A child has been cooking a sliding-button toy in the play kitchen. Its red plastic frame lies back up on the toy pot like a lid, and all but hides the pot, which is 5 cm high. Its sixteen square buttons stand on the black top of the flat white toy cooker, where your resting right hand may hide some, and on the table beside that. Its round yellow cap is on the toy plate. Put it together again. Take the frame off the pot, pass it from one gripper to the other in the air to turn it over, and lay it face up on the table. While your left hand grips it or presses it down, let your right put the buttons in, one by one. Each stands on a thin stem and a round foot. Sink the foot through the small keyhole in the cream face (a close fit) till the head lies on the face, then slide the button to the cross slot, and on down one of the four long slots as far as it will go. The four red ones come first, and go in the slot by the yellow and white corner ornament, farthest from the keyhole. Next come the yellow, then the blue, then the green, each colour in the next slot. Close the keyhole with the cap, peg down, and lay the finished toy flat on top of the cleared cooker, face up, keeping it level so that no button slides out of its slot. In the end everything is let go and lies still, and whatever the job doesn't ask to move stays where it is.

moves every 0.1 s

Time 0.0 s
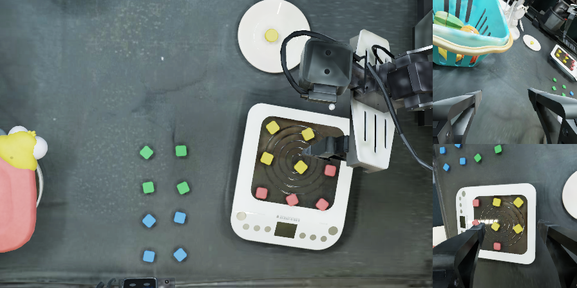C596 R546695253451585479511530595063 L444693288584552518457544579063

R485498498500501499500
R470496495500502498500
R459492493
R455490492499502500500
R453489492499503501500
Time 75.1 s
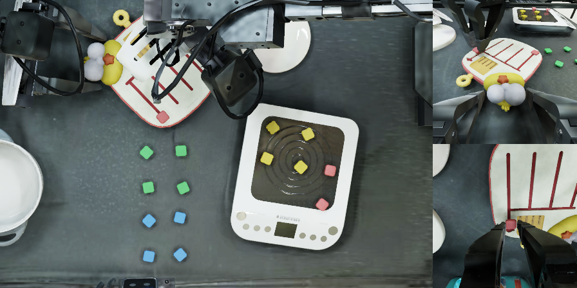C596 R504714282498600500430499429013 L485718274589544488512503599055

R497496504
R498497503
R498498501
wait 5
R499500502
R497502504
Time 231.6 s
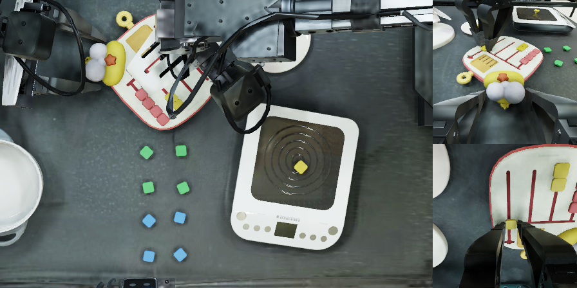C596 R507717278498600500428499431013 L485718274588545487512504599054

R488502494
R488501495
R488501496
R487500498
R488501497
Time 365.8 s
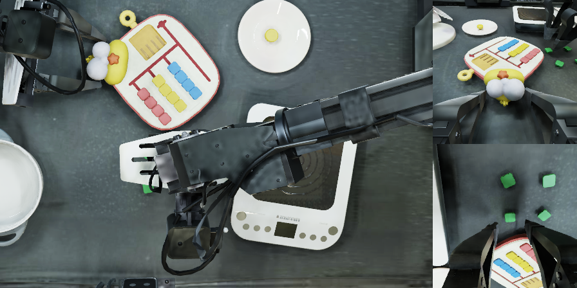C596 R510718244500600500400500495031 L485718274588545488512504599051

R500511499
R500511500
R500508500
R500504500
R501503500
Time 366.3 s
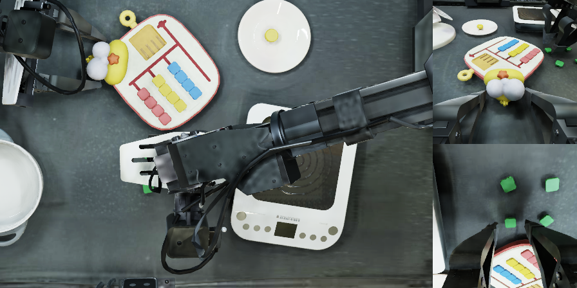C596 R510720244500600500400500495031 L485718274588545488512504599051

R501503500
R501502500
R501502500
R500502500
R500502500
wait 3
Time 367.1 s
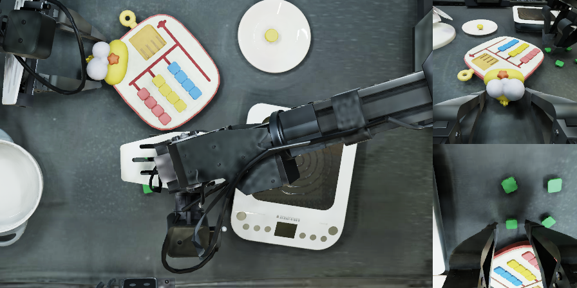C596 R510721244500600500400500495031 L485718274588545488512504599051

R500500500500500500469
R500499499500500501469
R500499500500500500483
R500500499500500500488
R500499500500500500488
R500499499500500500488
R500494500
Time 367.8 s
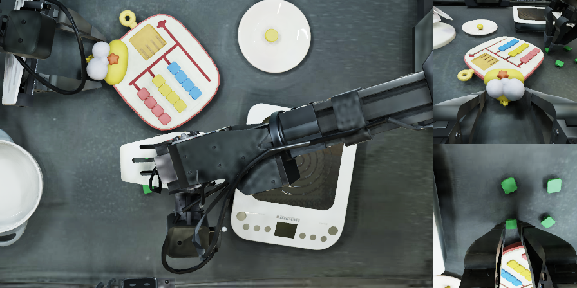C596 R510721244500600500400500495013 L485718274588545488512504599051

R500490500
R499475504
R497460508499499502490
R495463519499491504490
R495474530499484504490
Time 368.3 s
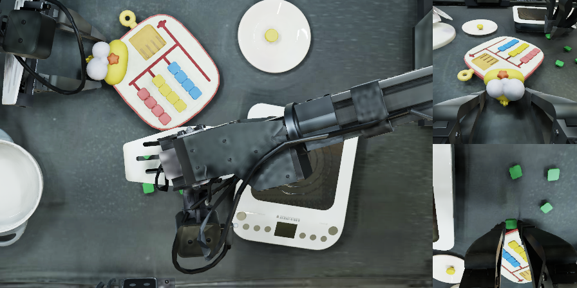C596 R511712247501600500401501487013 L485718274588545488512504599051

R496486538500481503490
R499493539501481503490
R500495538501481503490
R501495537500480503490
R502496538500480502490
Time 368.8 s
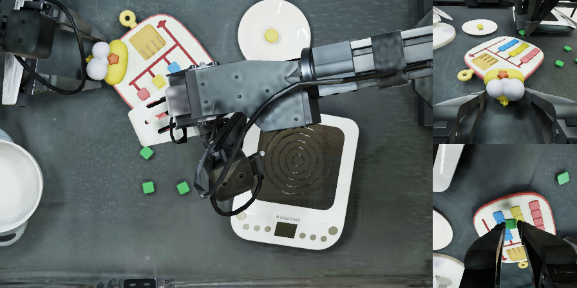C596 R511711262498600500411498455013 L485718274588545488512504599051

R501497539501481502490
R501497538501482502490
R500497535500483502490
R500497527500488502490
R496500521500495502490
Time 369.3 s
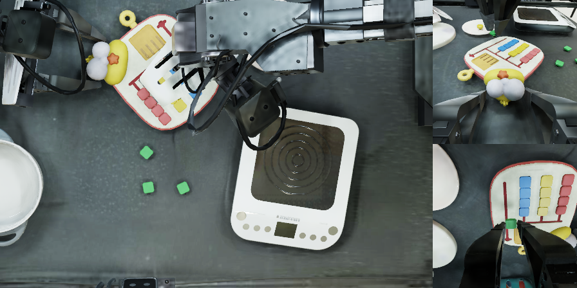C596 R511711275496600500426497433013 L485718274588545488512504599051

R494502517
R492503516
R492504514500500500490
R492503511
R493503509
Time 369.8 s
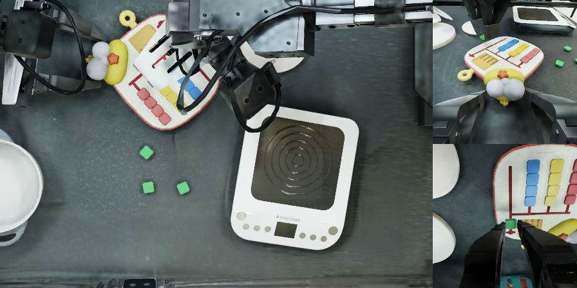C596 R509712279496600500427497432013 L485718274588545488512504599051

R493504509
R492505510
R492505509
R493504509
R495501507
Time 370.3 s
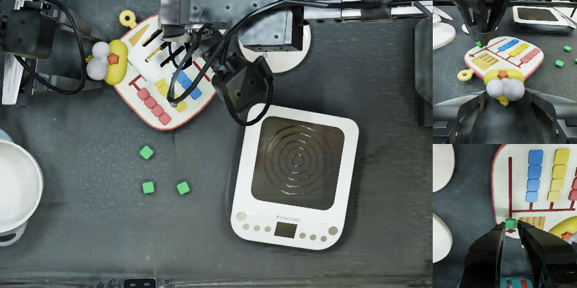C596 R507714281496600500427497432013 L485718274588545488512504599051

R496501506
R496499505
R497500505
R497500505
R497500505
R498499504
R498500502
R499500501
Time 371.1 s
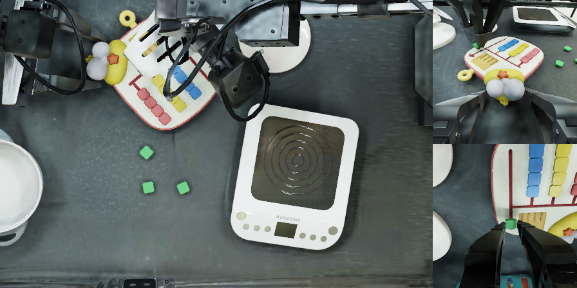C596 R506714282495600500426496432013 L485718274588545488512504599051

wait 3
R499501503
R497501505
R497501504
R496501505
R496501505
R497501504
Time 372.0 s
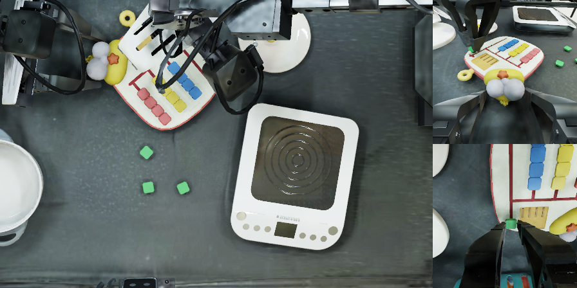C596 R504715284495600500426496432012 L485718274588545488512504599051

R498501503
hold
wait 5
R500501500
R499501500
R499503501
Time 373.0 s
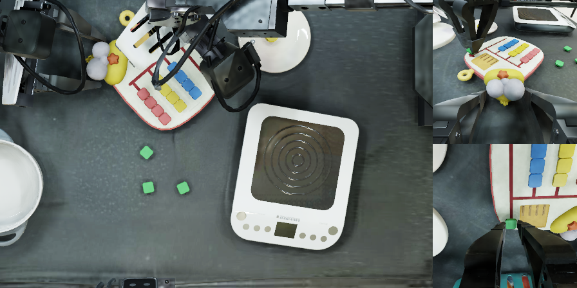C596 R504715285495600500426496432013 L485718274588545488512504599051

R499503500
R498505500
R498505501
R499505501
R501504500
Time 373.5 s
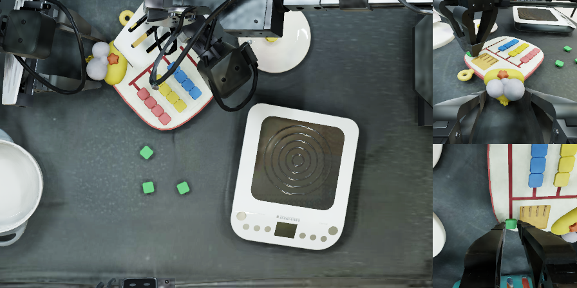C596 R503716285495600500426496433013 L485718274588545488512504599051

R501502499
hold
R501502500
R501502500
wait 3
R502501497500499499490
R503502495
R504503492500498499490
R505504491
R505500491
R504497490500498500490
R503495490
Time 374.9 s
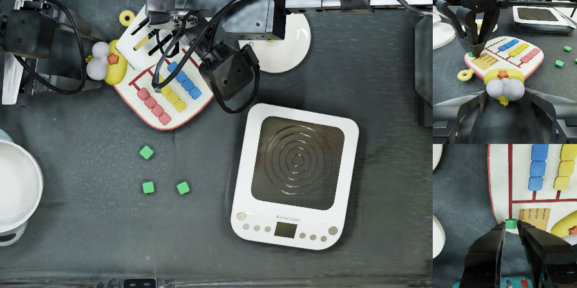C596 R504717284495600500427496432013 L485718274588545488512504599051

R505497489
R507498489500500500490
R506498490
R506498494
R506499497
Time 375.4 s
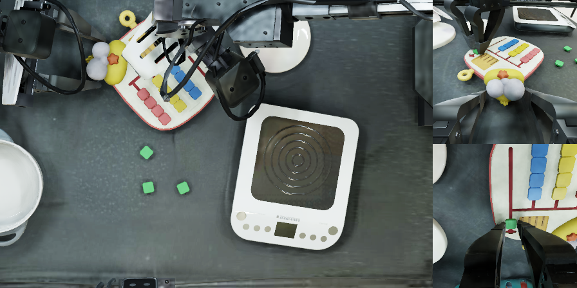C596 R506717282495600500427496432013 L485718274588545488512504599051

R507499497
R508499497
R509499495
R509499493
R509499493
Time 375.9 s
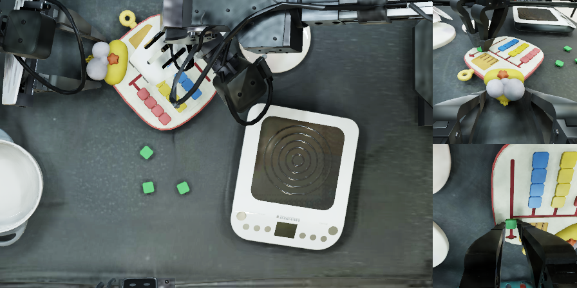C596 R508717280494600500428496431013 L485718274588545488512504599051

R509499494
R509499493
R509500493
R509499493
R509499494
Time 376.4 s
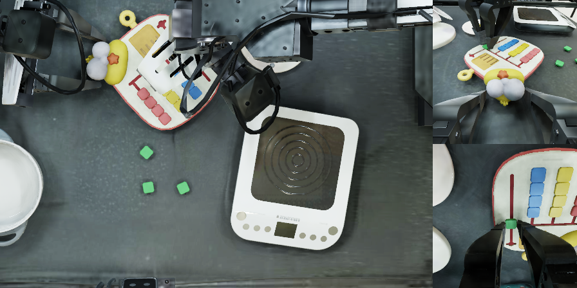C596 R510717278494600500427495431013 L485718274588545488512504599051

R508499494
R508499494
R508499493
R507499494
R508499493
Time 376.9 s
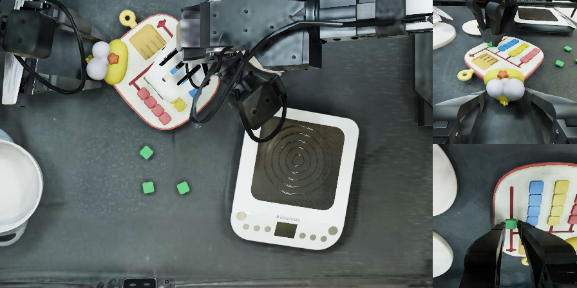C596 R512717276494600500427496432013 L485718274588545488511504599051

R508499493
R508499493
R508500493
R507499493
R507499494
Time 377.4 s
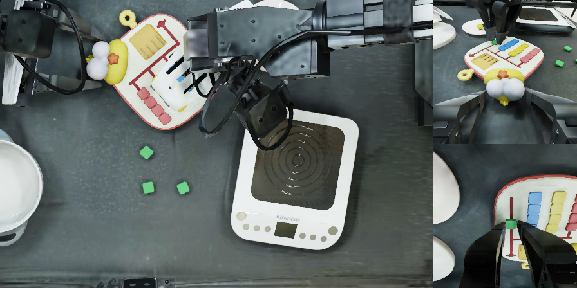C596 R514717273494600500427496432013 L485718274588545488511504599051

R507499493
R507499492
R507499493
R507500492
R507500492
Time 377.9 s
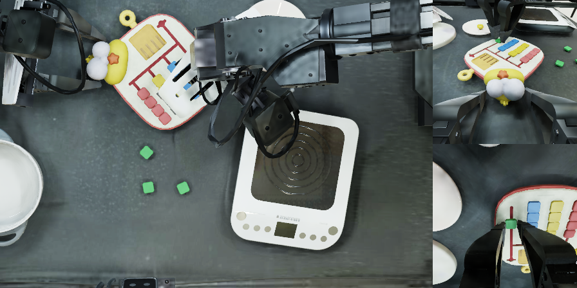C596 R516717271495600500427496432013 L485718274588545488511504599051

R506499492
R506500491
R507500491
R506499492
R506499491
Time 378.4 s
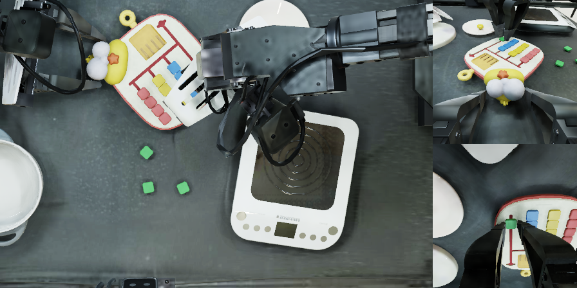C596 R518717269495600500427496432013 L485718274588545488511504599051

R507499491
R506500491
R506500492
R506500492
R505500494
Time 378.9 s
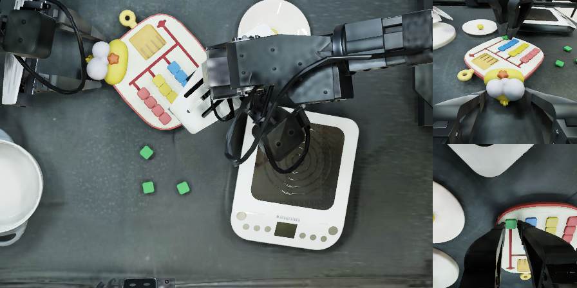C596 R519718267495600500427496432013 L485718274588545488511504599051

R504500495
R504500496
R503499496
R503500496
R503500496
R503500496
R502500497
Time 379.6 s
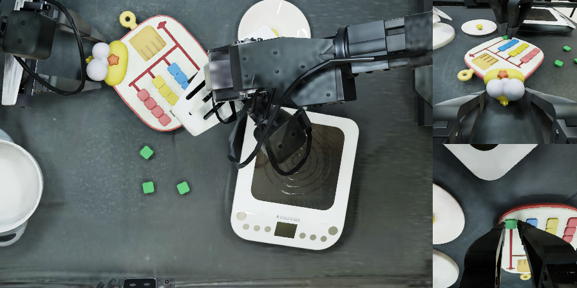C596 R519718267494600500427496432013 L485718274588545487512504599051

R502499497
R502500499
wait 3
R501500499500501500514
R501500499500501500506
hold
R497499502
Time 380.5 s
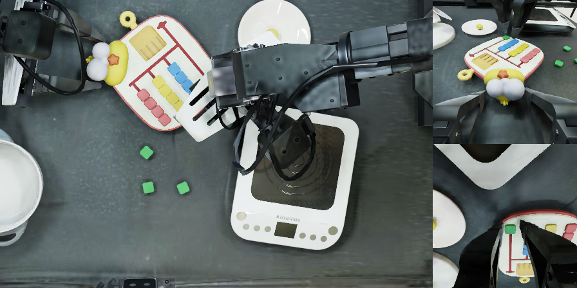C596 R521718265495600500427496431018 L485718274588545488512504599051

R498500504
R498500503
R498500503
R495487500500500501506
R493475497500500500506
R482474487
R473480476500498500500
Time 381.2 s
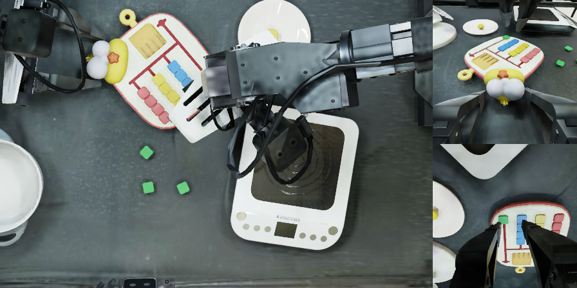C596 R518712263496600500426497432023 L485718275588545488511504599051

R474488473500497500500 L500500498
R474496471500496498500 L499500498
R472498470500496498500 L500500498
R471499469500496498500
R472503468500496498500 L500500498500500499490
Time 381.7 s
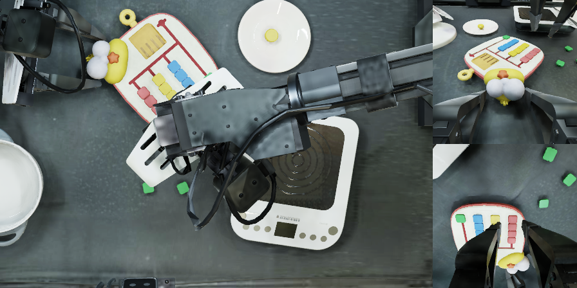C596 R507710252499600500430499429024 L485718275589545488511504599051

R473505471500497499500
R477506474499498499500 L500500498500500498490
R484503483 L499502498
R491507489 L498502499
R494511493 L498502500
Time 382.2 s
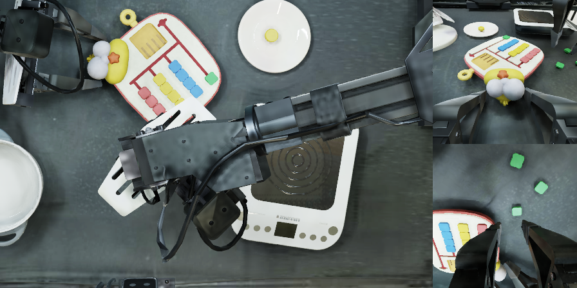C596 R501714245501600500431501428024 L485718275589543488511504599051

R494512494
R494510494
R495509493
R496504493
R496504495
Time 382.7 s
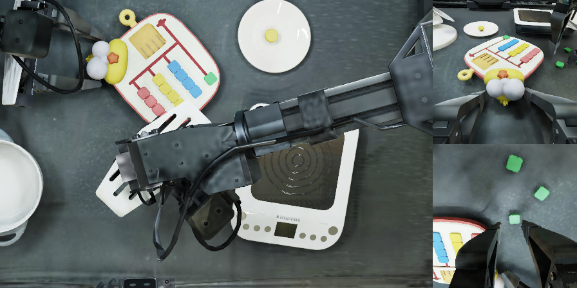C596 R500718244501600500431501428024 L485718275589543488511504599051

R496504495
R497507495
R498506496
R498503496
R499501496
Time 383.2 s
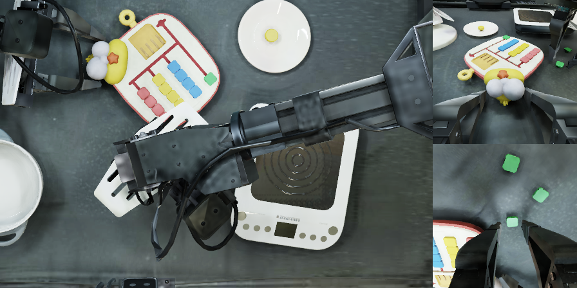C596 R499720244500600500431500428024 L485718274589543488511504599051

R500501497
R500501497
R500501497
R500500497
R499499498
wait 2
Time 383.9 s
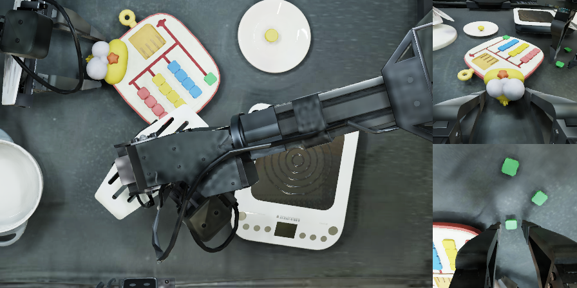C596 R499721243500600500431500427024 L485718274589543488511504599051

hold
R499499499500499500476
R499499499500499500476
R500499499500500500488
R500499501500500500488
R500494501500499500488
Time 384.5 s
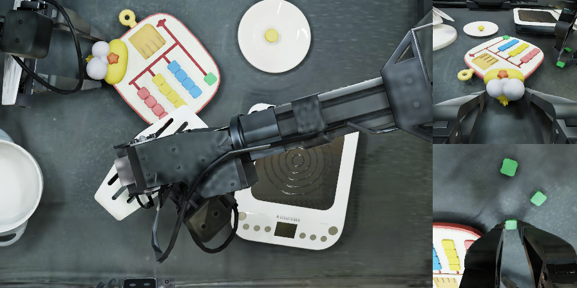C596 R499721243501600500432500427013 L485718274589543488511504599051

R500490501
R501476506
R501462510
R506465522500502503490
R508475534499503504490
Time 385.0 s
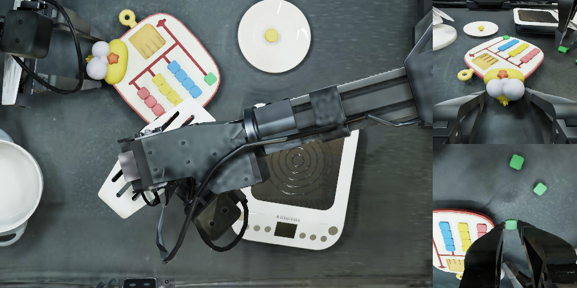C596 R501712246501600500432500426013 L485718274589543488511504599051

R513487543500504503490
R515493545500504502490
R517495544500504503490
R518496543500504503490
R517498543500504502490
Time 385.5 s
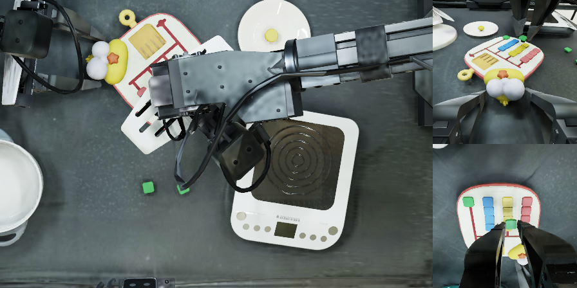C596 R507710263497600500429498430013 L485718274589543488511504599051

R515499541500504502490
R513500537500503502490
R512500528
R504502522
R498503518
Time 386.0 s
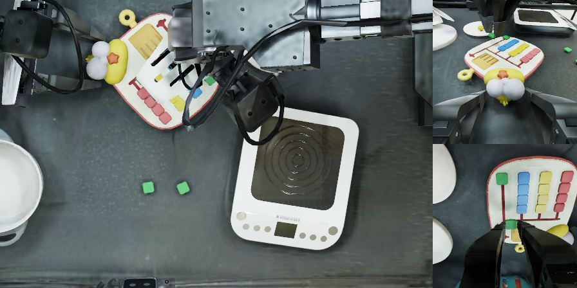C596 R510710276495600500427496431013 L485718274589543488511504599051

R496505515
R495506513
R495505511
R496505509
R496506508
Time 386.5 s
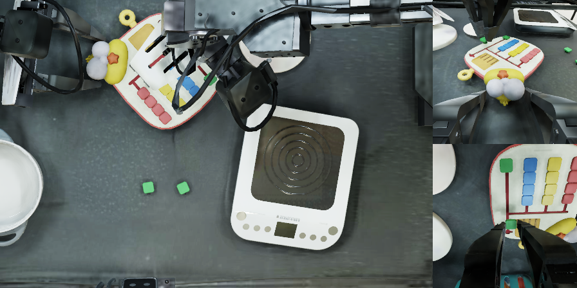C596 R508712279495600500427496431013 L485718274589543488511504599051

R496507509
R495507510
R496506509
R498503507
R499502505
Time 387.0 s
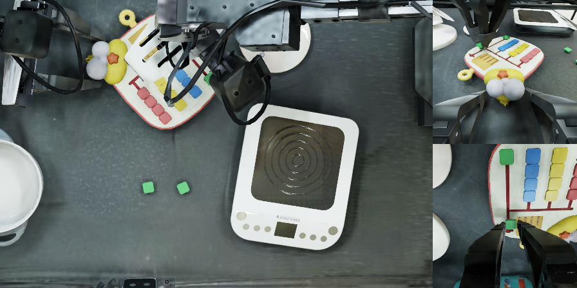C596 R506714281495600500427496431013 L485718274589543488511504599051

R500502504
R500502504
R500502504
R500501503
R500501502
R499500501
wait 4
R499501503
R497501506
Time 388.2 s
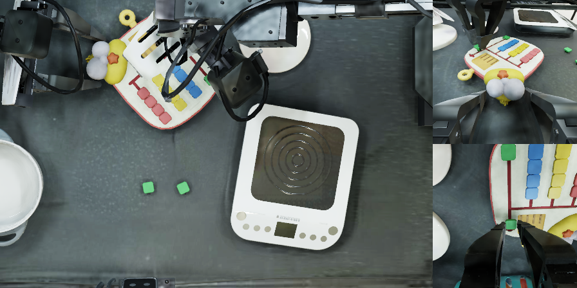C596 R506714282495600500427496432013 L485718274589543488511504599050

R496500506
R496500505
R496501505
R497500504
R498500503
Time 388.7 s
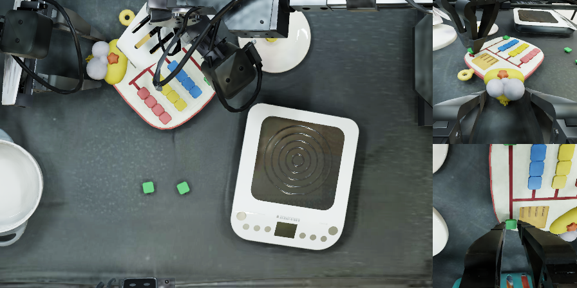C596 R504715285495600500427496432013 L485718274589543488511504599050

R498500502
hold
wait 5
R499500499
R499502500
R499504500
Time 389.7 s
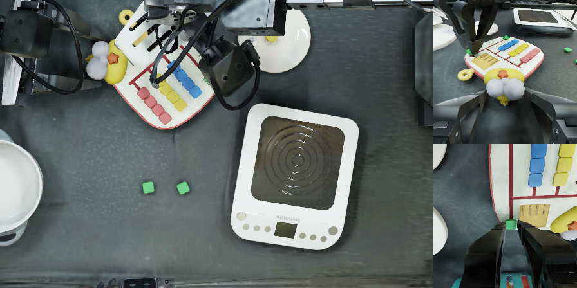C596 R504715285496600500427497432013 L485718274589543488511504599050

R499505500
R499505500
R500505499
R500503500
hold
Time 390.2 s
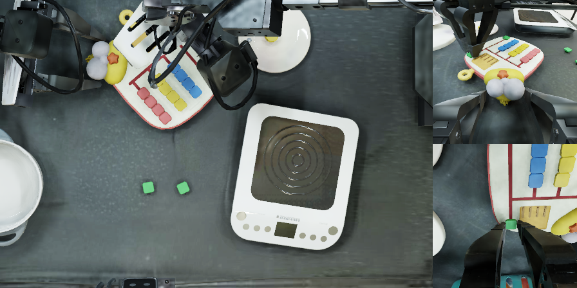C596 R503716285495600500427496432012 L485718274589543488511504599050

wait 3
R500501497
R500501494500499499490
R500501491
R500501491500498499490
R502499491
R504496491
R505495492
R506496491
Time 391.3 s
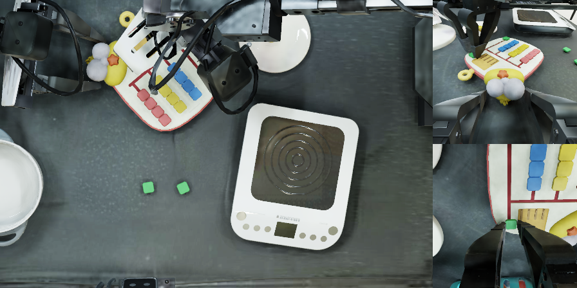C596 R504717284496600500428497431012 L485718274589543488511504599050

R508497491500501500490
R507497490
R507498493
R507499497
R508498497
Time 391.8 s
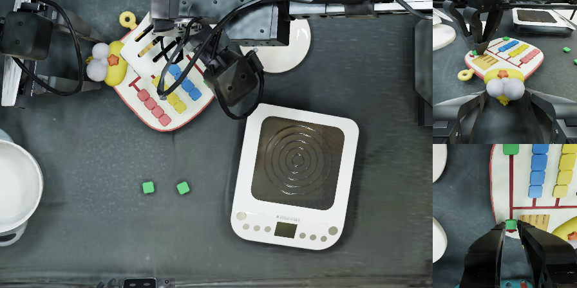C596 R505717282496600500427497432013 L485718274589543488511504599050

R509498497
R510498495
R511499492
R510498492
R509498492
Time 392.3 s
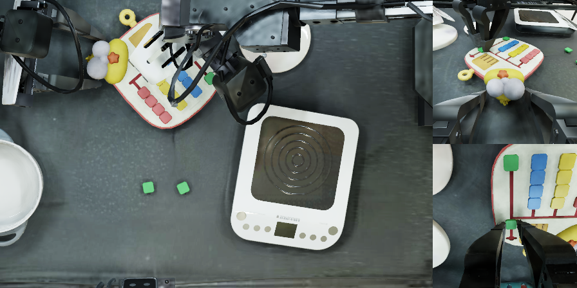C596 R508717281496600499427497431013 L485718275589543489511504599050

R509498492
R509498492
R509498492
R509499492
R509499493
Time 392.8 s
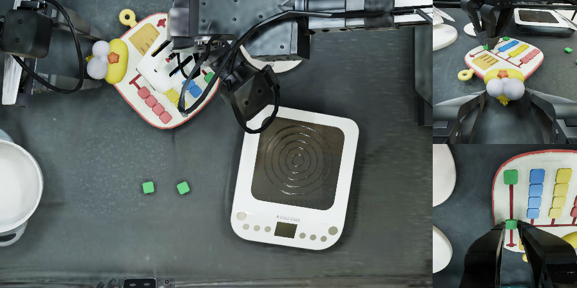C596 R510717278496600499427496432013 L485718275589543489511504599050

R509498491
R510498492
R508499492
R508498492
R509499492
